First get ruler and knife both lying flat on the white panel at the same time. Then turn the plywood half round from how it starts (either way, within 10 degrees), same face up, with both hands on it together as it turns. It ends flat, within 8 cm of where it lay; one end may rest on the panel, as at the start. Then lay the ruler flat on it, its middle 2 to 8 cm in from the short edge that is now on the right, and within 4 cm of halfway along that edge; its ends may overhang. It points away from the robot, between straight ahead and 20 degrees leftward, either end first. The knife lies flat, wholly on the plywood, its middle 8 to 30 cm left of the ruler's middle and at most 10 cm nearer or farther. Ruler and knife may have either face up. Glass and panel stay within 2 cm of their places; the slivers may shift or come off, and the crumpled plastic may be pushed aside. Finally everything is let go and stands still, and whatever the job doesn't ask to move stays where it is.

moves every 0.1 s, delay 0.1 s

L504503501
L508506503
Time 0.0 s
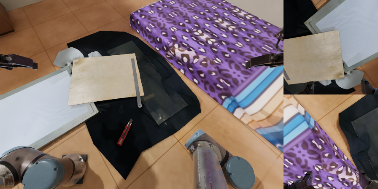C564 R612589323500588547400501498087 L391591321499589545400500498087

L521514506
L532521510
L549533515499499500500
L563542519498499500500
L576552523496498500492
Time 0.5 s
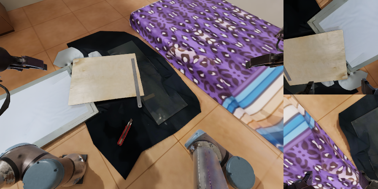C564 R612589323500588547400501498087 L398596324499589545400500498087

L586558525494497500492
L592562526493497500485
L595565527493496500485
L596566527492496500485
L597567527492496500486
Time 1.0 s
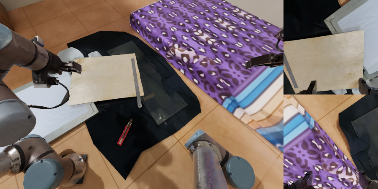C564 R612589323500588547400501498087 L423613332498592540400501495076

L597567527491496500485
L597567527491495500485
L598565527491495499484
L598566527491495499485
L598565527492496499488
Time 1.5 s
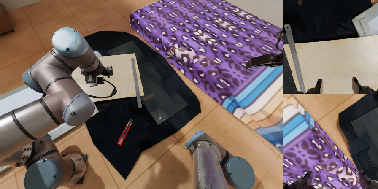C564 R612589323500588547400501498087 L452633340497595531400500490058

L597565527492496499490
L590561526493497499500
L584557524494497499500
L571549520496498499500
L561541517497498499500
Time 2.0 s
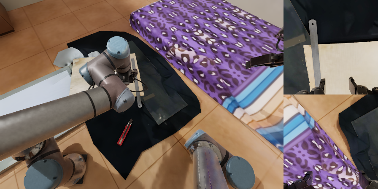C564 R612589323500588547400501498087 L480652348497597523401500486047

L546531513
L534523510
L522514506
L513508504
L507504502
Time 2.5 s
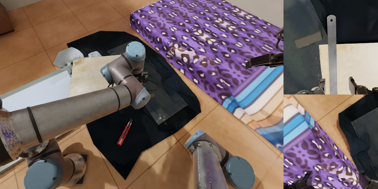C564 R612589323500588547400501498087 L493661352497598521401500485047

L504502501
L503501501
hold
hold
hold
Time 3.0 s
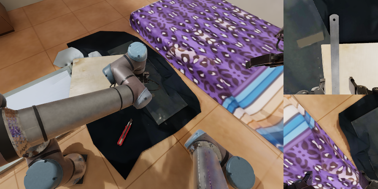C564 R612589323500588547400501498087 L495661352497598521401500485047

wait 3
L498503504
L498506508501500501500
L496516519504500503500
L494524530508500505500
L492535544513500507500
L490543553516500509500
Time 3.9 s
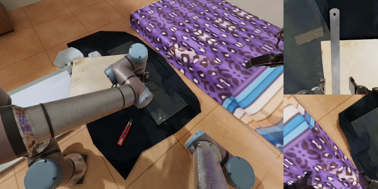C564 R612589323500588547400501498087 L495665356495597524401499485047

L489549552516501509500
L489553547515501508500
L490550533511500506500
L492547522507500504500
L493536512504500502500
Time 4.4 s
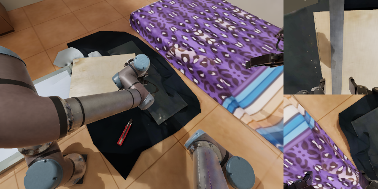C564 R612589323500588547400501498087 L492678370488592538401494485047

L495527506
L496517503
L497510501
L497506501
L497503500
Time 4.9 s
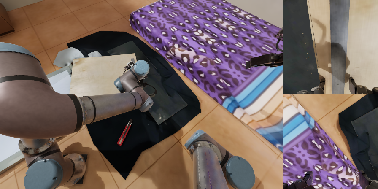C564 R612589323500588547400501498087 L492686372487590541401493485047

L497502500
L498501500
hold
hold
hold
L500499500500500500460
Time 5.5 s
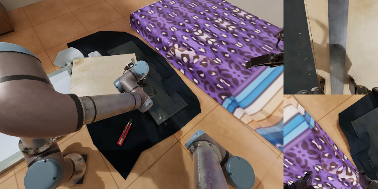C564 R612589323500588547400501498087 L491687373487590541401493485047

L500499499500500500460
L500499499500500500460
hold
L500499499499500501467
L500499499499500501474
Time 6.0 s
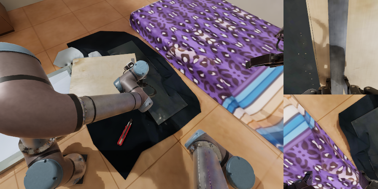C564 R612589323500588547400501498087 L491686373487590541401493485026

L501499499499500501474
L501500499500500500474
L501494499
L501489499
L500475499
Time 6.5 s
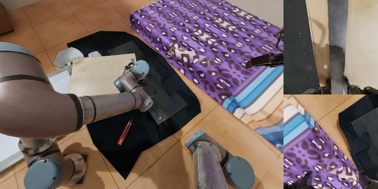C564 R612589323500588547400501498087 L491686372486590540401492485026

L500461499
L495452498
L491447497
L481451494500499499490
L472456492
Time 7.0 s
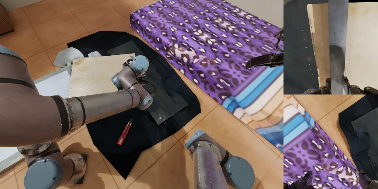C564 R612589323500588547400501498087 L489676372486590540401492485025

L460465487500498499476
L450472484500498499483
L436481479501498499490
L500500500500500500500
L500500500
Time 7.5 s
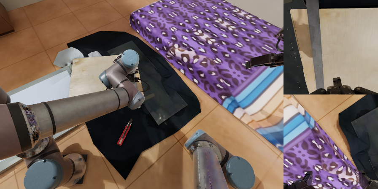C564 R612589323500588547400501498087 L477666368486591540402492483000

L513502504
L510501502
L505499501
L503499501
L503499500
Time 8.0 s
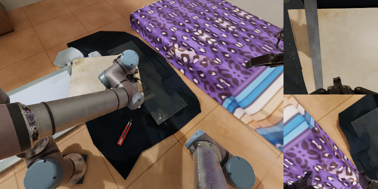C564 R612589323500588547400501498087 L477667368486591540402492484000

L503499500
L506502502500500500540
L510506503500500500540
L520516506500500500540
L529525509500500499540
L534536511501500499532
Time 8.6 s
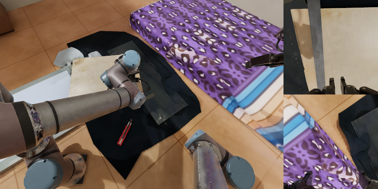C564 R612589323500588547400501498087 L480668369486591540402492484022

L535544511501500499518
L526546508501500499507
L517544506501500500507
L509535503
L504526502
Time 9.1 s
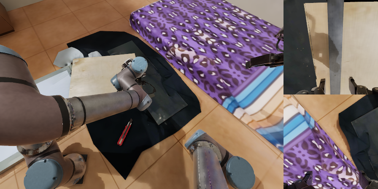C564 R612589323500588547400501498087 L489681372486590541402493484047

L502516501
L500510500
L500505499
L499503499
L499502499
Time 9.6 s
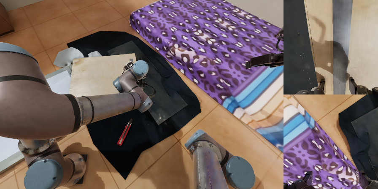C564 R612589323500588547400501498087 L490685372486590541402492484047

hold
hold
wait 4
L500499500500500500460
L500499500500500500460
L500499500500500500460
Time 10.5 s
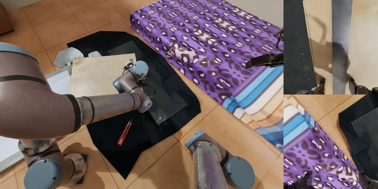C564 R612589323500588547400501498087 L489686372486590541402492484047

hold
L500500500500500500467
L501500499499500500482
L501500500499500500493
L501500500499500500493
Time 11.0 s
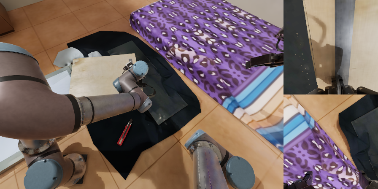C564 R612589323500588547400501498087 L489686372486590541402492484004

hold
L500495500500500500526
L500491501500500500526
L500479498499500499540
L500466496498500498540
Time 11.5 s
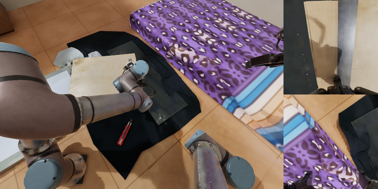C564 R612589323500588547400501498087 L490685372486591540402492484007

L501457485494500496532
L502451475491500494520
L503450463487500493508
L504451454485500491507
L504456454486500492500
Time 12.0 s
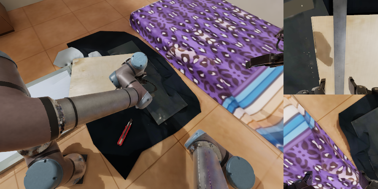C564 R612589323500588547400501498087 L490674366490594533401495484046

L504461456487500493500
L503470465491500495500
L503478473494500496500
L503485483496500498500
L501491490
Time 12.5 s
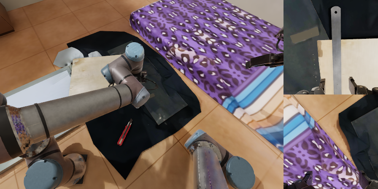C564 R612589323500588547400501498087 L491663355496598522401500485046

L500496494
L501497497
L501498499
L501498499
hold
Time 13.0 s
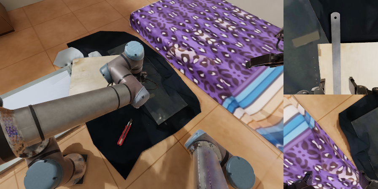C564 R612589323500588547400501498087 L491662353497598520401500485046

hold
hold
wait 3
L499504504501500500500
L498508508502500500500
L495517519505500502500
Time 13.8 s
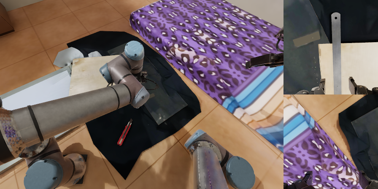C564 R612589323500588547400501498087 L492661353497598520401500485046

L492527528508500504500
L489538540513500507500
L487546549516500509500
L486552548516500509500
L486555543515500508500
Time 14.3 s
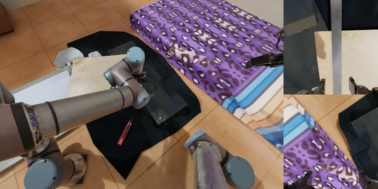C564 R612589323500588547400501498087 L490669362493595530401497485046

L489551531510500506500
L491547520507500504500
L494536511503500502500
L495527506
L497517503
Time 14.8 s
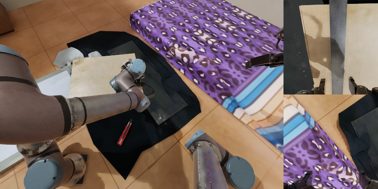C564 R612589323500588547400501498087 L487683371488591540401494484046

L497510501
L498506501
L498504500
L498503500
L498503500
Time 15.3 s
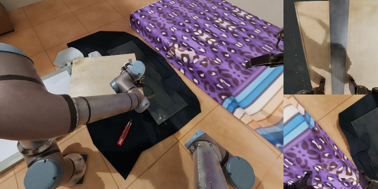C564 R612589323500588547400501498087 L487686371488591540401494484046

L499502500
hold
hold
hold
L500501500500500500460
L500501499500500500460
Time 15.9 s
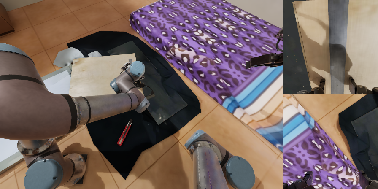C564 R612589323500588547400501498087 L486686371487591540401493484047

L500501499500500500460
hold
L499502498500500501467
L500499498500500501473
L500499498500500501473
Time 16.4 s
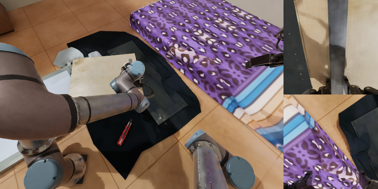C564 R612589323500588547400501498087 L487686372488590541401494484026

L500499498499500501473
L500499498
hold
hold
hold
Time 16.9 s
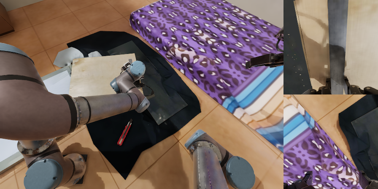C564 R612589323500588547400501498087 L486686371487591540402493484026

hold
L500494499
L500489499
L499475499
L499461500
L495451499
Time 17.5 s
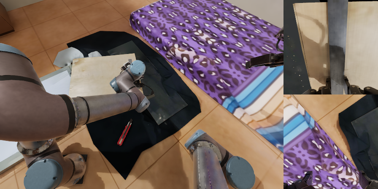C564 R612589323500588547400501498087 L486684371486591539402492484026

L490447498
L481450494501499499490
L473454492
L463463488
L454470485501499499490
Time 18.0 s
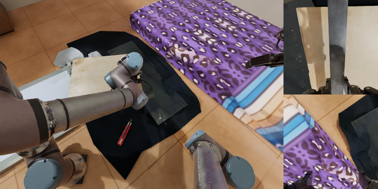C564 R612589323500588547400501498087 L482671369486591540402492484026

L442479482501498499490
L432485479
L418490474501497498490
L406494470501497498490
L396496467501496498490
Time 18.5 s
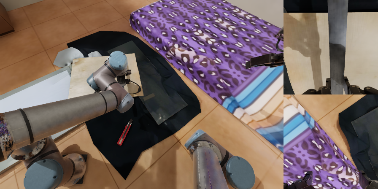C564 R612589323500588547400501498087 L463665364486591540402493482026

L390497464502496498490
L387497463502495498490
L385497462502495498490
L385497462502495498490
L384497462501495499490
